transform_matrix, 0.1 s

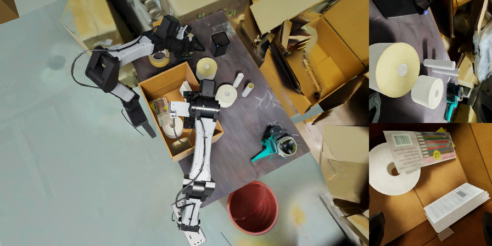R 205 113 199, -21 42 -88, 44 85 30, 98. L 380 345 170, 75 -39 -54, 40 -39 83, 98. Camera 75 -122 1047, 11 22 -97, 89 -46 0
right matrix: -0.874 0.436 -0.214 0.205 0.321 0.849 0.419 0.113 0.365 0.298 -0.882 0.199; gripper: 0.098
left matrix: 0.528 0.397 0.751 0.380 0.838 -0.385 -0.386 0.345 0.136 0.833 -0.536 0.170; gripper: 0.098

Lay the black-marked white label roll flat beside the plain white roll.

right matrix: -0.893 0.356 -0.276 0.182 0.310 0.930 0.198 0.091 0.328 0.091 -0.940 0.146
left matrix: 0.527 0.440 0.727 0.370 0.844 -0.370 -0.387 0.345 0.099 0.818 -0.566 0.170
